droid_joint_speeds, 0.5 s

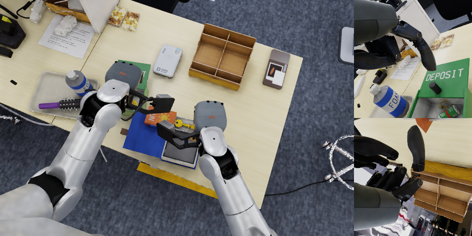R joints -26 10 41 -79 62 37 30, 404 -6 117, 0 1 -100, 94 34 0, 19, tips 22 90 50, 6 138 129, -22 86 78, -43 102 81, -63 119 75. L joints -23 -7 -14 -97 -72 -61 30, 436 191 168, -2 13 -99, -100 -6 1, 74, tips 20 -57 55, 17 -164 142, -18 -102 59, -38 -117 64, -56 -130 67. Camera 195 -10 851, 28 9 -96, 29 -96 0

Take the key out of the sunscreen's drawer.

[-0.10, 0.01, 0.15, 0.16, -0.16, -0.15, 0.10, 0.83, 0.000, 0.000, 0.000, 0.000, 0.000, 0.000, 0.000, 0.000, 0.000, 0.000, 0.000, 0.000, 0.000, 0.000, 0.000, 0.00, 0.00, 0.00, 0.00, 0.00, 0.00, 0.00, 0.19, 0.000, 0.000, 0.000, 0.000, 0.000, 0.000, 0.000, 0.000, 0.000, 0.000, 0.000, 0.000, 0.000, 0.000, 0.000]
